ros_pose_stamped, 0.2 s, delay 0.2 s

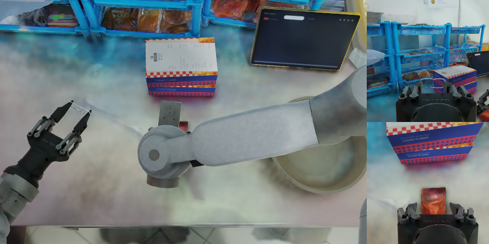R 440 7 21, 42 -6 -91, -12 -99 0, 73. L 446 212 174, 87 -47 -17, -47 -88 0, 46. Camera 157 -1 872, 35 -2 -94, -1 -100 2
right_pose: {position: {x: 0.4401, y: 0.0071, z: 0.0215}, orientation: {x: 0.975, y: -0.061, z: 0.214, w: 0.015}}
right_gripper: {position: 0.0726}
left_pose: {position: {x: 0.4460, y: 0.2118, z: 0.1744}, orientation: {x: 0.742, y: -0.188, z: 0.624, w: 0.156}}
left_gripper: {position: 0.0459}

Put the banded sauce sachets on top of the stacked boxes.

right_pose: {position: {x: 0.4412, y: 0.0071, z: 0.0178}, orientation: {x: 0.975, y: -0.060, z: 0.213, w: 0.016}}
right_gripper: {position: 0.0718}
left_gripper: {position: 0.0466}
